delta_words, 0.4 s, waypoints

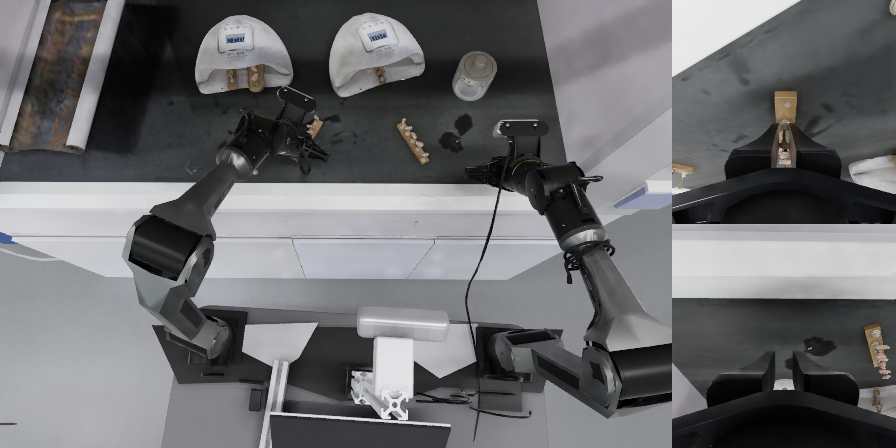R 307 755 360, -1 85 53, -100 -1 -1, 14. L -76 824 454, 22 88 41, -88 0 47, 9. Camera 852, 0 95 31, 100 0 0

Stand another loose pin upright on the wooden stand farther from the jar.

R right 1 tipaway 0 open 1 L up 25 tipaway 0 open 15
